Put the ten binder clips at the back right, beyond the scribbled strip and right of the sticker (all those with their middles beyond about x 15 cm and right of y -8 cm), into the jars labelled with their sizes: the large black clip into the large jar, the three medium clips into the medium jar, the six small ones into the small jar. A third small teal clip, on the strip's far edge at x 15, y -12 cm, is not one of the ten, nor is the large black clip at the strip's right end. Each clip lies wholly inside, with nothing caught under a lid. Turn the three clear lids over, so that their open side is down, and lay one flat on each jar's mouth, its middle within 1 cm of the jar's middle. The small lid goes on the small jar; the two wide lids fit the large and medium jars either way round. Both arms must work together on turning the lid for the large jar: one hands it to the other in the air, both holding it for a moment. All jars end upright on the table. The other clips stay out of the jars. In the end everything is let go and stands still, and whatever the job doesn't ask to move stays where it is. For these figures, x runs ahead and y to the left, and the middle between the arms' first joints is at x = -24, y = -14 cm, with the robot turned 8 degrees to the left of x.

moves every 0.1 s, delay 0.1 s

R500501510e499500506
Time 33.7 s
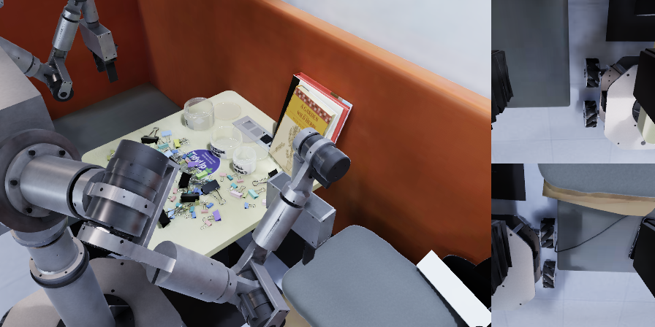C544 R522706398500600500566500425072e495687367 L384704569503600499563498422072e352687549

R498505536503501499500e494500521
R494507569505502497500e488499540
R486505596506502495500e483494555
R478500612507501492500e478488562
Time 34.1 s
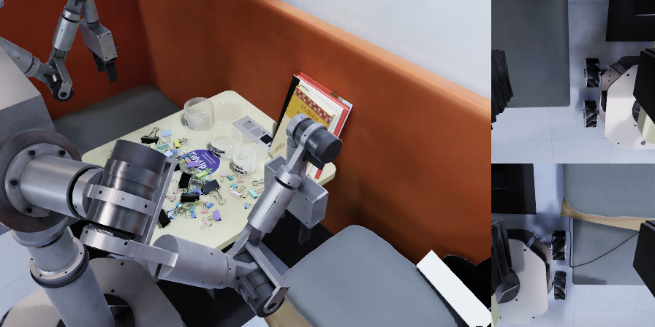C544 R521708418503600505562502422072e492686378 L384704569503600499563498422072e352687549

R468491617508500489500e474482563
R461483612509499487500e472479558
R459478599510497487500e473478549
R465479573509497489500e478481535
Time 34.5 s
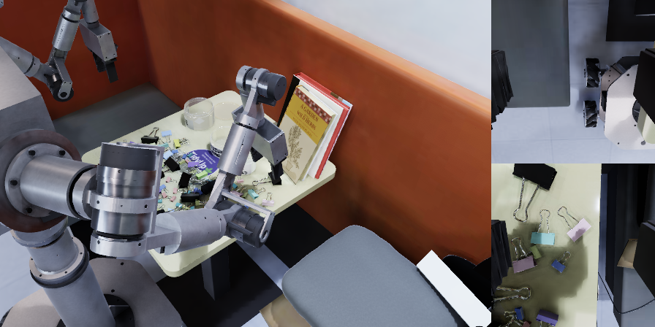C544 R509704467521596517561501421072e482679402 L384704569503600499563498422072e352687549

R475485544506498492500e486488521
R488494517502499497500e494495508
R496499503
R498500501
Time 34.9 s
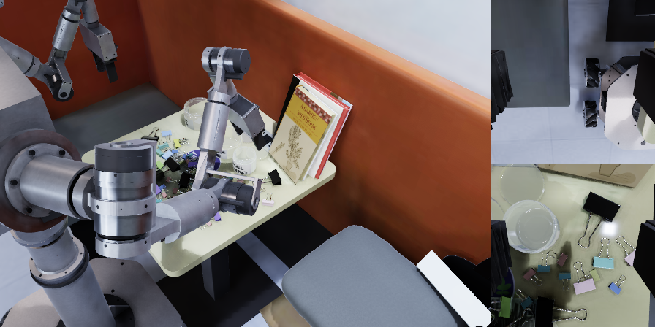C544 R500699483529593524563500422072e477674410 L384704569503600499563498422072e352687549

hold
hold
R498500500
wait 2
R499503499500501501500e501501499
R499510495500504504500e504503496
R499519489499509507500e507505492
R499528483498513509500e509507488
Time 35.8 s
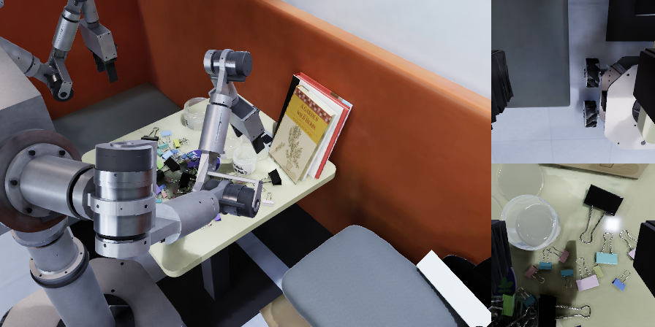C544 R500701482527593523560502420072e477675410 L384704569503600499563498422072e352687549

R498533478497516511500e511509484
R497536474496519512500e512509483
R497536471495520512500e513509481
R496534470494519511500e512509481
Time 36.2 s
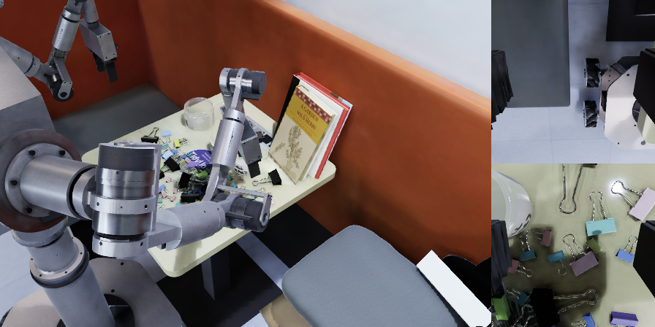C544 R498716472514598513534507406072e482679402 L384704569503600499563498422072e352687549

R496531471494518510500e511508481
R497525475495516508500e509507484
R498518480496513506500e506505487
R498510487497507503500e504503493
